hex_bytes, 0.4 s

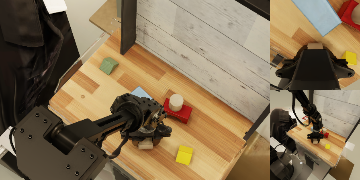R 21 826 260, 0 100 -2, 100 0 4, 30. Camera 849, 0 91 41, 100 0 0

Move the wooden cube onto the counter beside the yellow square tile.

7FD803828800800800FFF
